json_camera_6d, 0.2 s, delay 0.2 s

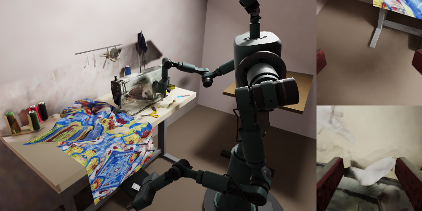R 37 -59 1573, -5 88 47, -34 43 -84, 49. L -115 425 951, -64 58 50, 29 -42 86, 86. Base. Camera 690, 0 -89 -45
{"right": {"position": [0.037, -0.059, 1.573], "rotation": [0.937, 0.205, -0.282, -0.345, 0.428, -0.835], "gripper": 0.049}, "left": {"position": [-0.115, 0.425, 0.951], "rotation": [-0.712, -0.695, -0.100, 0.290, -0.421, 0.860], "gripper": 0.086}, "base": [0.000, 0.000, 0.000]}

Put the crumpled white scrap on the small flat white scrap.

{"right": {"position": [0.048, -0.063, 1.578], "rotation": [0.936, 0.208, -0.283, -0.347, 0.426, -0.836], "gripper": 0.040}, "left": {"position": [-0.115, 0.425, 0.951], "rotation": [-0.713, -0.694, -0.102, 0.289, -0.423, 0.859], "gripper": 0.086}, "base": [0.000, 0.000, 0.001]}
